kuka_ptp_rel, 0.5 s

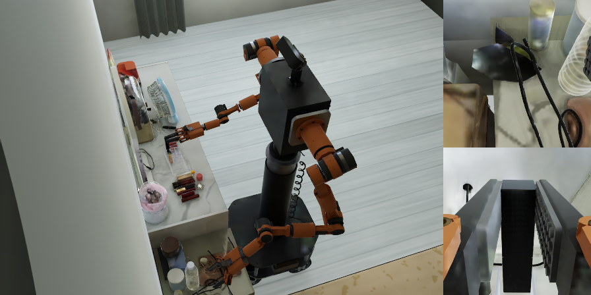R joints 82 -70 -94 -77 0 -18 19, 480 -386 134, 99 9 -6, 9 -100 -1, 18. L joints -67 -89 105 -116 20 48 -19, 464 401 64, 73 3 -68, 1 -100 -3, 72. Torso joints 52. Base. Camera 650 1169 1839, -19 -63 -76, -96 29 0

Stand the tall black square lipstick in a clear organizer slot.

R: PTP_REL {A1 1.00, A2 -0.36, A3 -0.29, A4 1.02, A5 -0.18, A6 -0.04, A7 -0.09}
R: GRIP(6.0)
